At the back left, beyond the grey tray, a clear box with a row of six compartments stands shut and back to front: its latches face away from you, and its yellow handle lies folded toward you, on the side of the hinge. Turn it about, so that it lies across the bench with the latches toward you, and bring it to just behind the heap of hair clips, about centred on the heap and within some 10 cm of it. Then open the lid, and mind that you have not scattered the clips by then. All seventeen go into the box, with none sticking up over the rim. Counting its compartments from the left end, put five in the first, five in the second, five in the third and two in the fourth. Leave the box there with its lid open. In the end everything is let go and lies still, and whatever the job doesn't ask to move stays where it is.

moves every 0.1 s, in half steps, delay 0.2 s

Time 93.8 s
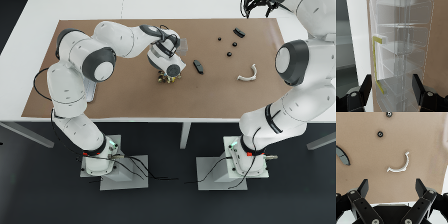C564 R605665455506600493600494496087e602605341 L497729471493550586504587450064e430621362

hold
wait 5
L500500506
L499498514
L499494520
L499492524
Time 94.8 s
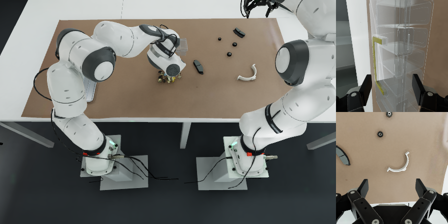C564 R605665455506600493600494496087e602605341 L498729471494550586505586450064e430621362

L499488524
L499484522
L501482520
L499480520
L499476520
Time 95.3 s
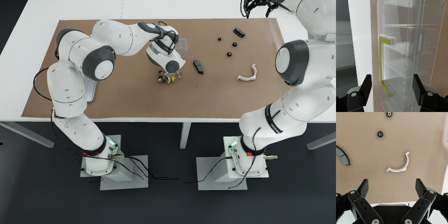C564 R605665455506600493600494496087e602605341 L497727475494550586506587450064e429621363

L497474520
L497468522
L495462522
L493456522
L493452522
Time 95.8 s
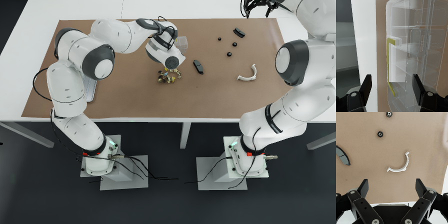C564 R605665455506600493600494496087e602605341 L498722479495549587505587451064e429621364

L491448524492496502492
L489446526490496502492
L489452530474498501492
L487458535460498500500
L487470537452500498494
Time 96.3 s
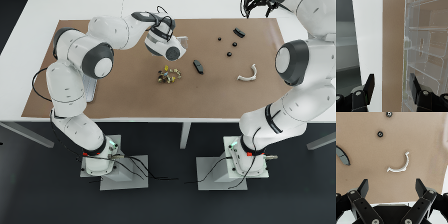C564 R605665455506600493600494496087e602605341 L498716486494551586505586449056e427621365

L491478538450502496494
L497494534448502496494
L507510530446502494500
L511524528444502496500
L515532527442502496500
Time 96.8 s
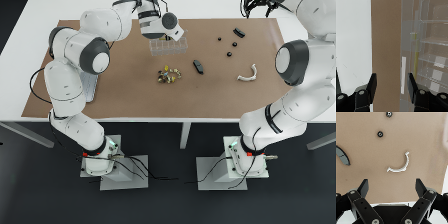C564 R605665455506600493600494496087e602605341 L494710493494574567507567426050e424622369

L519536523442502496500
L521538523440502494500
L525542517448504494500
L529546513456504492500
L530538503470504493500
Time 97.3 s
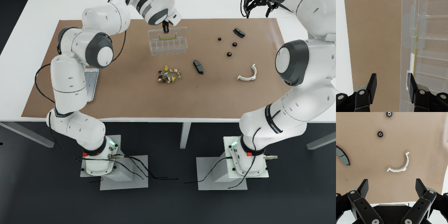C564 R605665455506600493600494496087e602605341 L492713499494592539509539408050e424631380

L528534497478504493500
L526526493482504495500
L524520489484506495500
L522512487486506495500
L522510489488506494500
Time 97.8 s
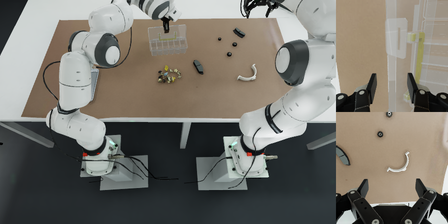C564 R605665455506600493600494496087e602605341 L492720504495596527510528404050e426641388

L520508489490506496500
L520510491492506496500
L518510493494504496500
L518508491494504496500
L518506489494506496500
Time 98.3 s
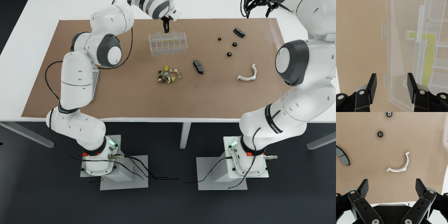C564 R605665455506600493600494496087e602605341 L493721506496596527510527404050e427644390

L518504487494506496500
L518502487494506496500
L518502487494506496500
L518502487494506496500
L517504485494506496500
L517504485494506496500
L517504485494504496500
L517504485494504496500
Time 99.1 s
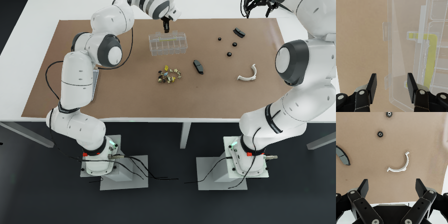C564 R605665455506600493600494496087e602605341 L493722506496596527509527404050e427644390

L517504485494504496500
L517504485494504496500
L517502485494504496500
L526504457492508496480
L529504431490510498480
L532504405488514498481
L521500415490510500500
